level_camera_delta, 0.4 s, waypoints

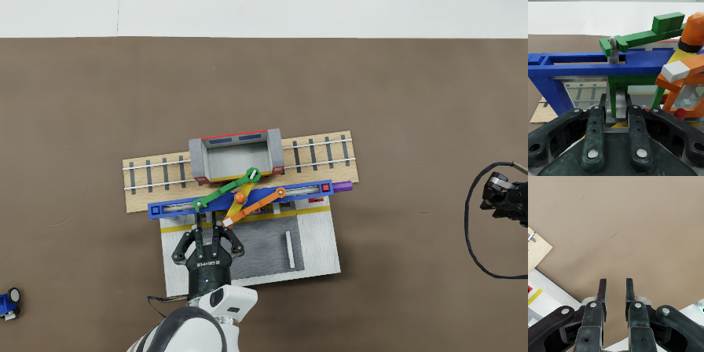R 399 614 41, 0 100 0, 81 0 -59, 20. L -105 735 27, -12 48 87, 99 2 13, 26. Camera 873, 1 99 15, 100 -1 0

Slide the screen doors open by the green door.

R501500500500500500499 L487502491497500498501
